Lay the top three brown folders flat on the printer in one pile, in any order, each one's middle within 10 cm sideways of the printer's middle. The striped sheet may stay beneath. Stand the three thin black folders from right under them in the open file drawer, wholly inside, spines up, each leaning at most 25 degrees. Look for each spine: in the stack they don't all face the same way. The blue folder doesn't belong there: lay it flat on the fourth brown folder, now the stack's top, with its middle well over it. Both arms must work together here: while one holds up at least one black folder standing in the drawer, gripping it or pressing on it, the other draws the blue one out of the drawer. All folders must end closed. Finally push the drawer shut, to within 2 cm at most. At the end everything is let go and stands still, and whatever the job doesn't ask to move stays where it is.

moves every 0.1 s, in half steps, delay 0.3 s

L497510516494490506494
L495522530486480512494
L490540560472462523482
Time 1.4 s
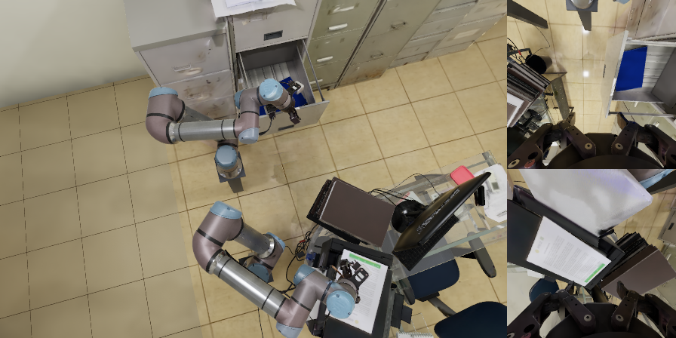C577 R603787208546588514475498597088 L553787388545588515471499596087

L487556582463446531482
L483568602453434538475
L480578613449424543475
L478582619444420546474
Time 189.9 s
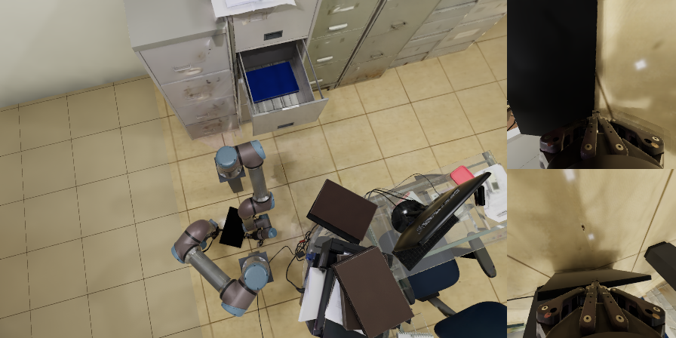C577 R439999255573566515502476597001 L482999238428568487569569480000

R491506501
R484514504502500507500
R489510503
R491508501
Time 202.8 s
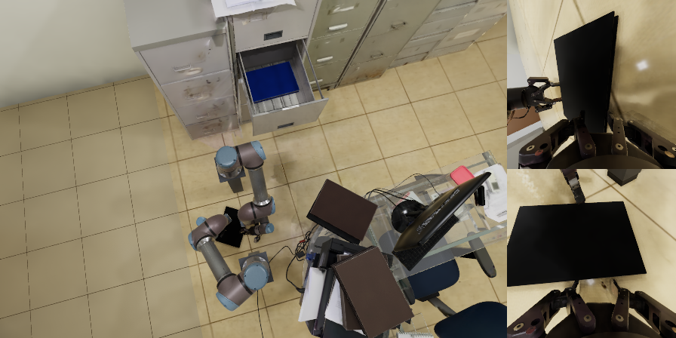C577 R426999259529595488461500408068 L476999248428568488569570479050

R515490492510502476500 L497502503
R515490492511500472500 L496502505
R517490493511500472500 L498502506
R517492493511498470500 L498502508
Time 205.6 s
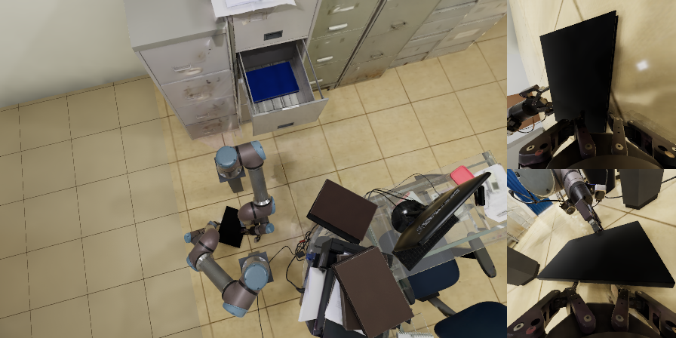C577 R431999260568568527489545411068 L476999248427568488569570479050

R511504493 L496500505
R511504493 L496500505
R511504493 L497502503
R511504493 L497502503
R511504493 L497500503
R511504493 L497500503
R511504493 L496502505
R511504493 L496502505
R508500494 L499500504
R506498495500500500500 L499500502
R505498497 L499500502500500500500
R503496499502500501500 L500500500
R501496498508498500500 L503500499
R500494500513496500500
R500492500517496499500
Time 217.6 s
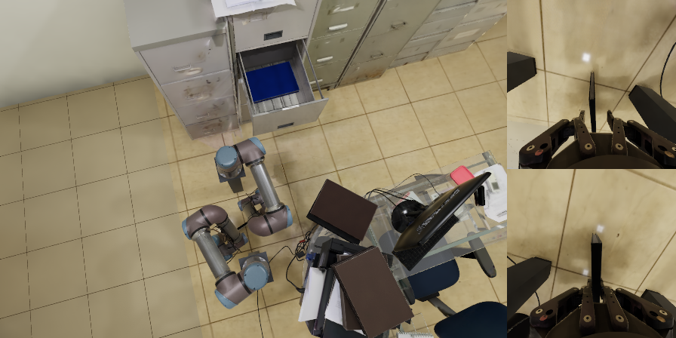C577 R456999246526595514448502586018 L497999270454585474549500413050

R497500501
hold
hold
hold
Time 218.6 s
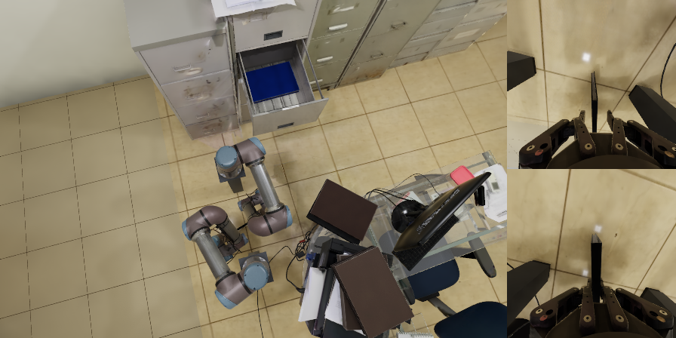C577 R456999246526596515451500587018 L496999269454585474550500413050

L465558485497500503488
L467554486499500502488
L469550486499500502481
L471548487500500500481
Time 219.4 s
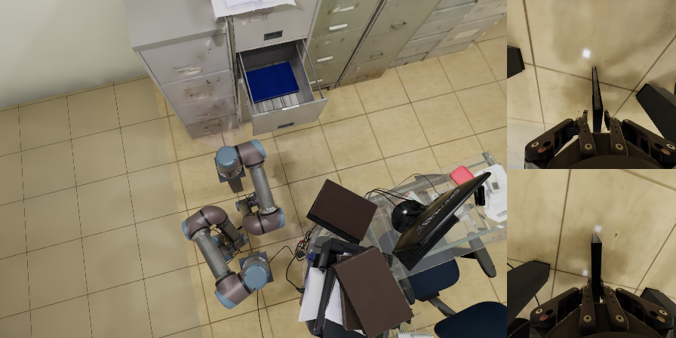C577 R456999246526596515451500587017 L488999266452583472550500413034

R500500500500500500523 L498504499
R500500500500500500523
R500500500500500500513
hold
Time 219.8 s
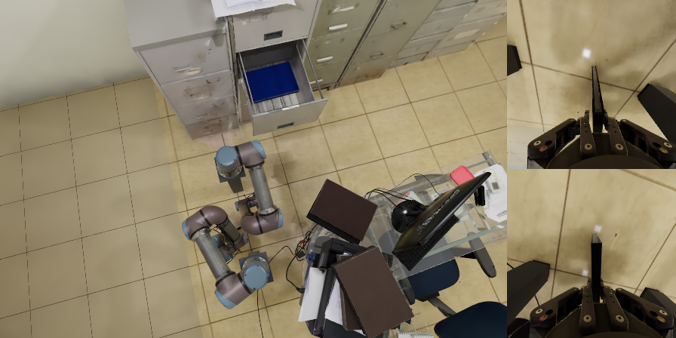C577 R456999246526596515451500587022 L487999265452583472550500413031

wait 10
R495478496
R488456492
R477428487
R468406482
R434404469
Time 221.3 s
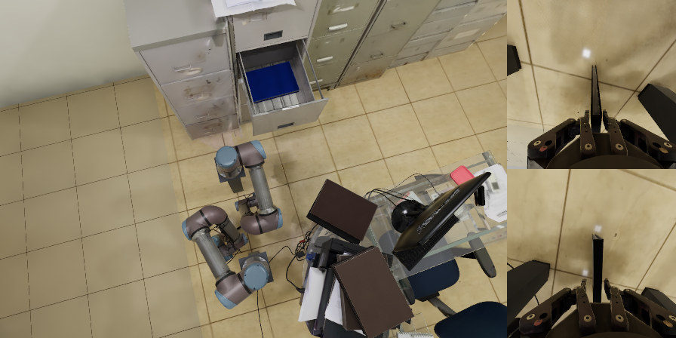C577 R456999246526596515451500587040 L487999265452583472550500413031

R404408458
R361414442
R328418432498498499500
R306404436497492501495
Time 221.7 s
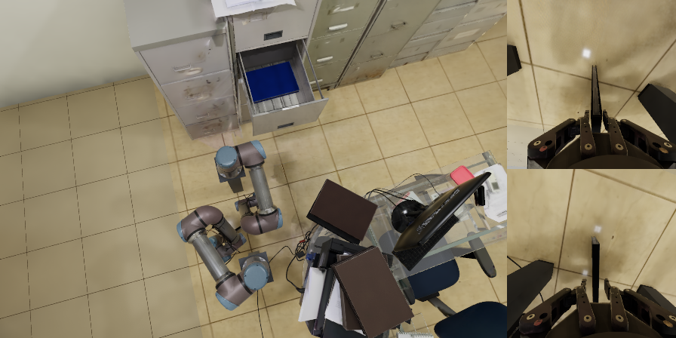C577 R451999244526595515451500587040 L487999265452583472550500413031

R296386441495486503495
R301356466492476504485
R307330487490466505485
R319310505489460507480 L486500491502500494500
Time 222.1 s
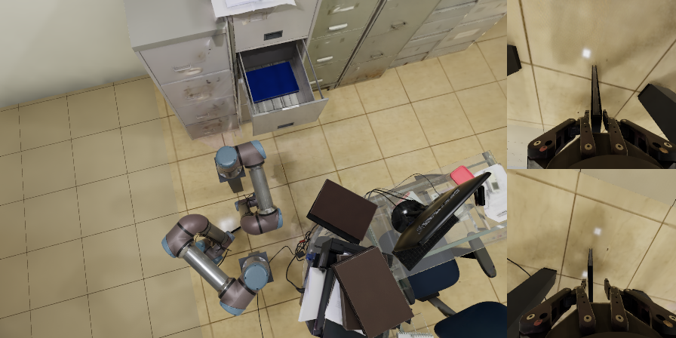C577 R433999237525596515450500586040 L487999265452583472550500413031

R327296518487454509480 L471500485505500489500
R339284528487454509481 L453500475509502484500
R350276533487452509482 L443502468510502480500
R366268540487454509486 L436502464513500479500
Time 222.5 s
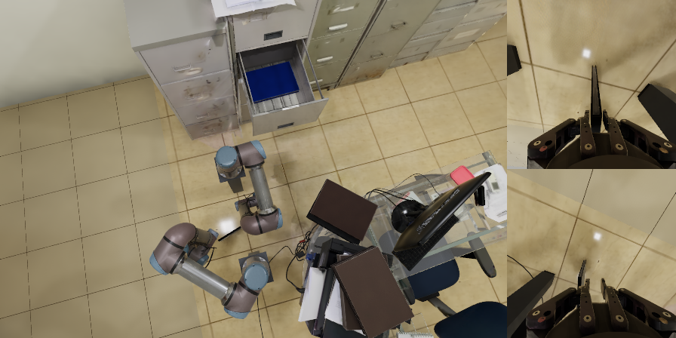C577 R409991235522597514439502580025 L486999265452583473550500413031

R380260545487454509488 L431502460513500477500
R399254550487458509493 L429502459513500477500
R416248556489460507493 L429502459512500474500
R433244561489462507500 L430502462511500476500
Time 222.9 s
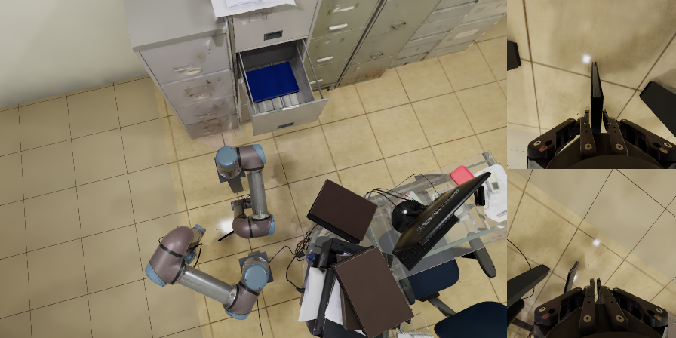C577 R390965240515598512425503566007 L480999261458588477550500413031

R446240565489464507500 L432502462511500476500
R456238568491466508500 L450502472509500484500
R460236569492466506500 L465502483505500489500
R464236569492466506500 L480500490504500493469
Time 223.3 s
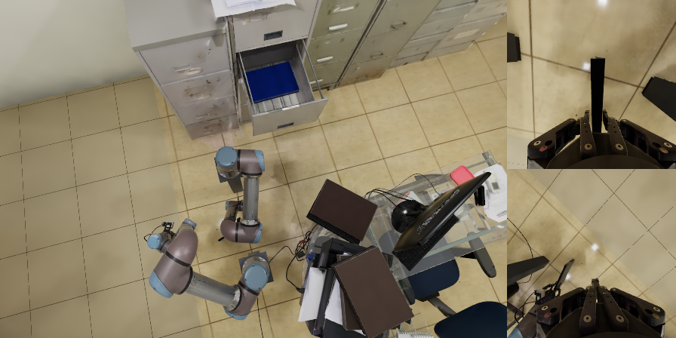C577 R379935246510599510415504552001 L472999257467593482550500413031

R464236569492466506500 L490500497501500496469
R467244565492468506500 L494500498501500498469
R468254563492470506500
R475290553492474506500 L498500499500500500483
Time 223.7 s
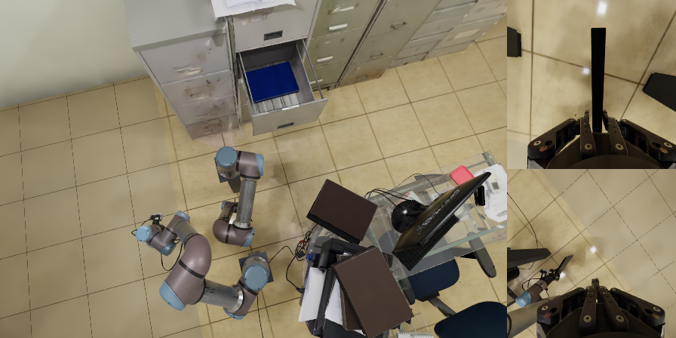C577 R374904255507600507408503539001 L467999254473595484550500413031

R478326544492478504500 L498500499500500500483
R487380529495486503500 L500500500500500500483
R490424518497490501500
R495458511
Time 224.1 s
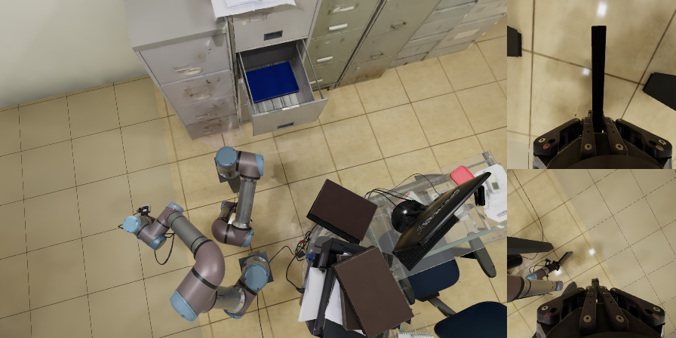C577 R370875262504600504404502527001 L467999254473595485550500413017

R496478505
R499490504
R499494502
hold
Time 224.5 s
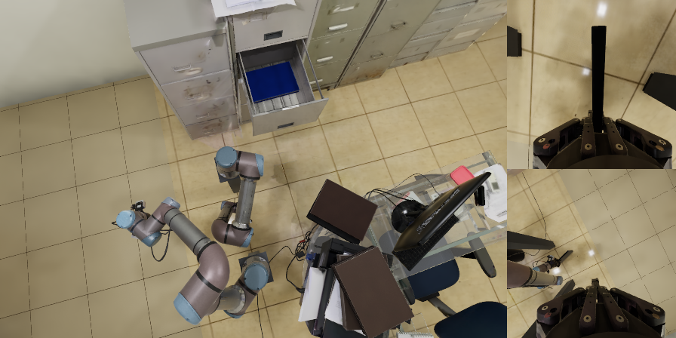C577 R368864265503600503403502522001 L467999254473595485550500413017

hold
hold
hold
hold
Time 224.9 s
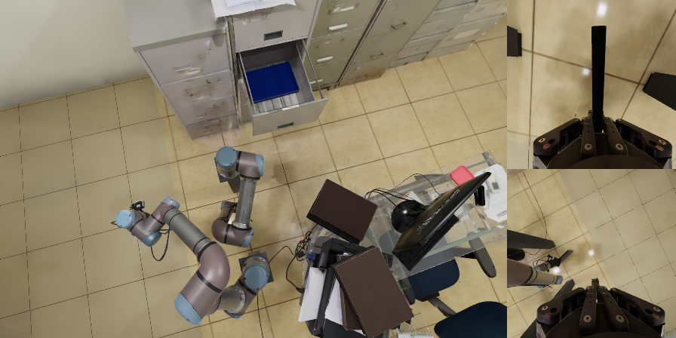C577 R368863266503600503402502522001 L467999254474595485550500413017

R514482510
R529464521
R561424546497500501500 L506476502
R586392566 L511454504500498500490
R615358588 L535438517500492500490
R633334604497500503500 L556428528499486502490
R653326614497502503500 L598442555499474502490
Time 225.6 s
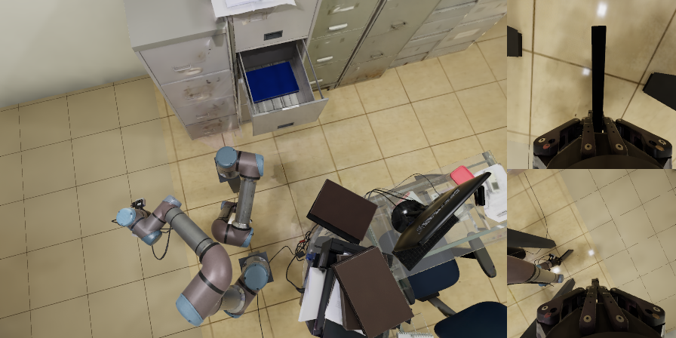C577 R372859268502600503402502522001 L467999254474595485550500413017

R668326621 L634458581499464502490
R686338624497506501500 L663474603500454500490
R698350624499508502500 L683484619498448499490
R713370624499512502500 L691488634500440500490
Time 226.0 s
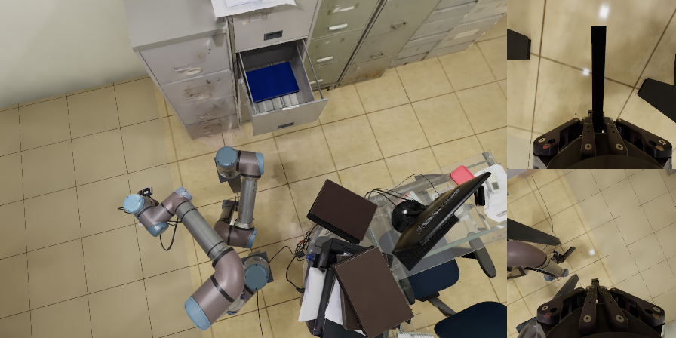C577 R387840280501600502402501522001 L473999257474595484555500416017

R721388625499514502500 L694490645500432500490
R732410624500516500500 L689488653500422500490
R741428622500518500500 L688486658500414500490
R748446620500520500500 L683484665500406500490
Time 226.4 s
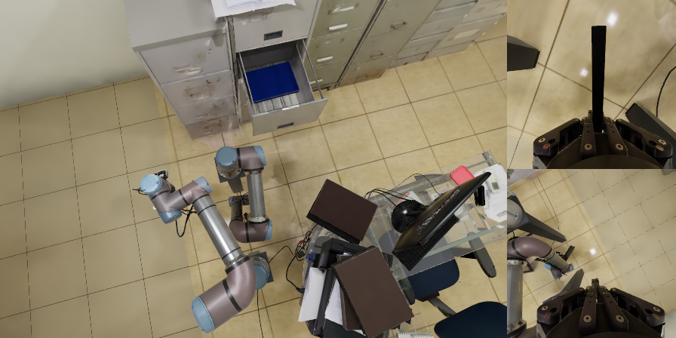C577 R410822296500600501403500525001 L494999270479595478571500429017

R753456618500522500500 L680482669500400500490
R758464607500524500500 L674472675500396500490
R763468598500524500500 L670464676500392500490
R769472577500524500500 L658448679498390499490
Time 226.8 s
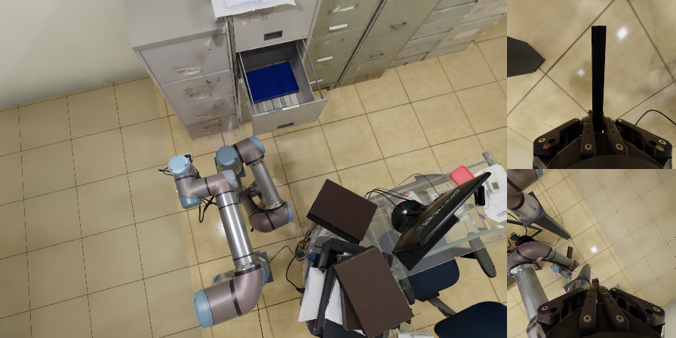C577 R438812311500600501405500532001 L517999288487595472591500458017

R772474561502526501500 L647438683498388499490
R777476537503526499500 L633422685498388499490
R779476519503526499500 L622410688498388499490
R780478496501526498500 L611394689500388500490
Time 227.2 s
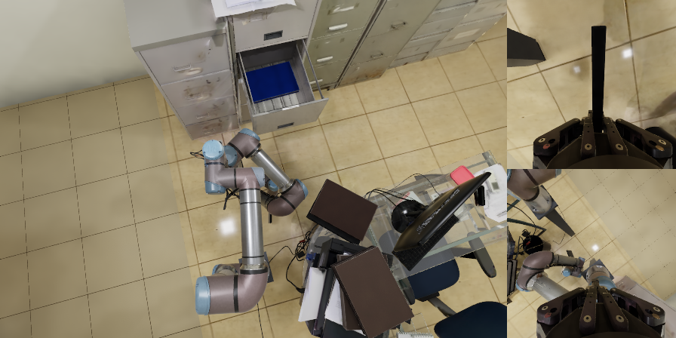C577 R470808324500600501409500541001 L538999308500595470600500501017

R779480477501526498500 L601382690500388500490
R780480461501526498500 L591358681500390500490
R777482449501526498500 L585340673500394500490
R776478434501528496500 L572312652500402500490
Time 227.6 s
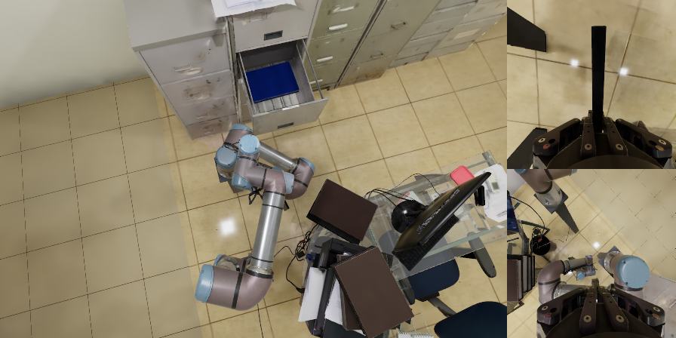C577 R503805327501600502414500551001 L554999330514595473589500546017

R771474422499530496500 L563292635500408500490
R762464403499534491500 L549272607500418500490
R754456388497536489500 L537258585501428498490
R740444365497540482500 L528246565501436498490
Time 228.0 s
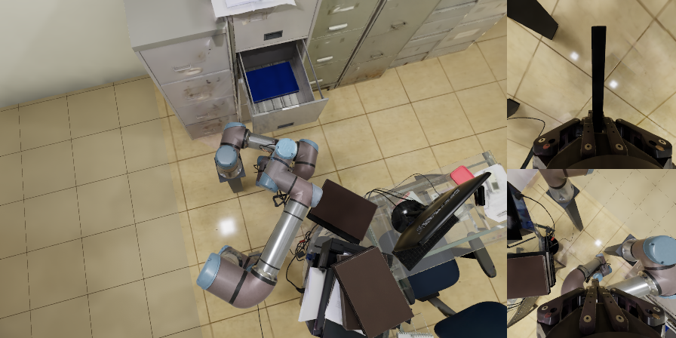C577 R537803322502600502420500560001 L564992350524595482560500580017

R729434349496542480500 L521240553501440498490
R710422328495544475500 L517236545498444499490
R694414313492546470500 L514236542498446499490
R677406299491548468500 L511236539498450499490
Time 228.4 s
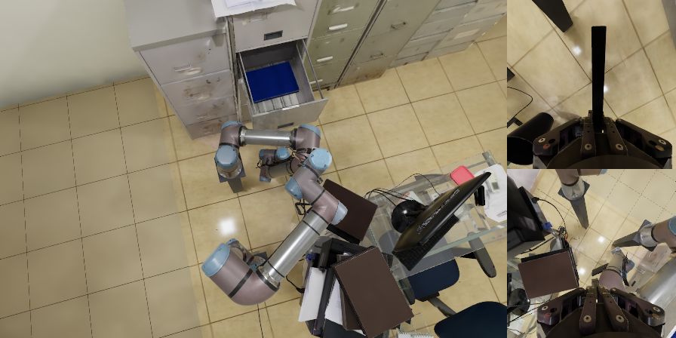C577 R568798309507600501430504572001 L570963361529595490532500595017

R665400289492550466500 L509234538500454500490
R653400294492548466500 L506234535500458500490
R643402299491546468500 L502234534500462500490
R619418330492540472500 L499234531500468500490
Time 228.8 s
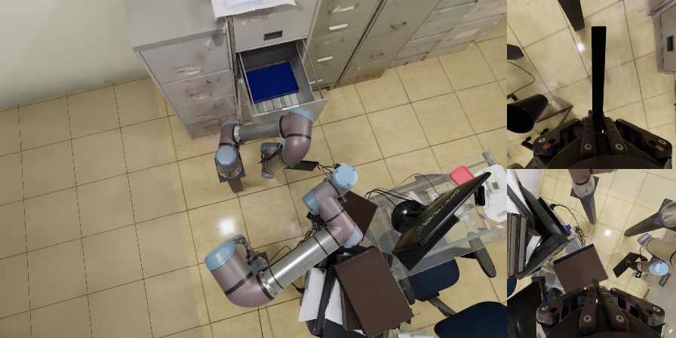C577 R592788288518598496446513583001 L573931366530595497510500599017

R598432359493532477500 L495232530500472500490
R565454403495522484500 L492232527500478500490
R542470440497514491500 L491228522501482498490
R523484467497508495500 L487228521501486498490
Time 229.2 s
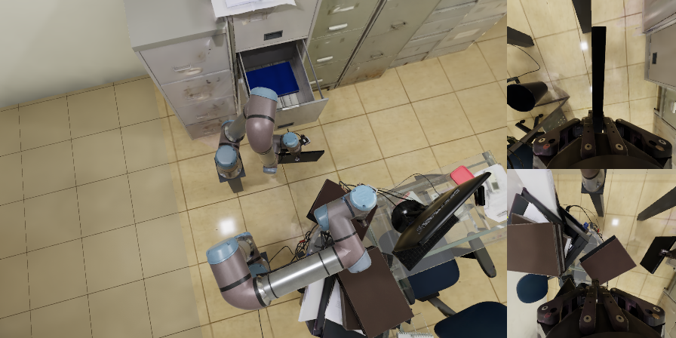C577 R609776265529595488465522591001 L574899369530595502494500600017

R511492485 L486226519501488498490
R506496494 L486226519501490498490
R503500497 L486226519500490500490
L486226519500492500490
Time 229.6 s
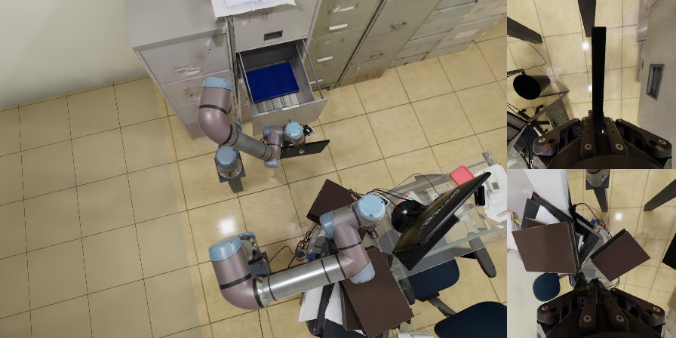C577 R616772255533593484473525593001 L574867372530595504486500599017

L486226519500492500490
L483226520500492500490
L483228522500492500490
L477236541499492497490
